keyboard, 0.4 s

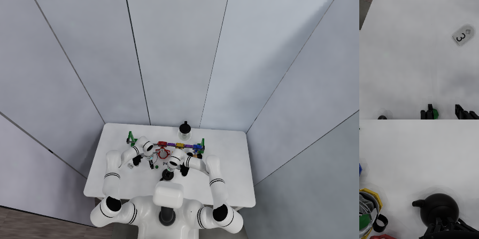R -44 1332 418, -16 99 6, -34 0 -94, 12. L -166 1350 485, 0 100 0, -31 0 95, 39. Camera 1409, 2 84 54, 100 -3 0

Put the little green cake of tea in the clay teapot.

R> d37 r18 s3 x12
